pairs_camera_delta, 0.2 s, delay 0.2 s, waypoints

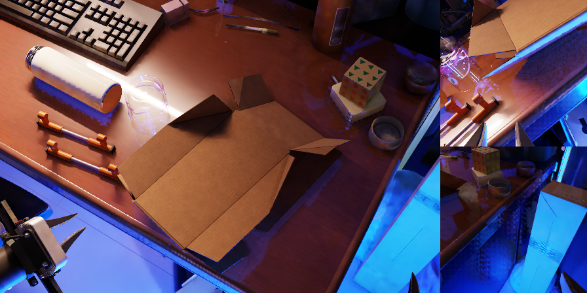R 325 196 784, 5 -69 73, 100 0 -7, 88. L -227 123 847, 71 -45 54, 52 85 3, 22. Camera 874, -2 -52 -86

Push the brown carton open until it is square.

L: position x=+5 y=-14 z=+11 rotation rx=+7.8 ry=+1.3 rz=+18.4 grip=-1
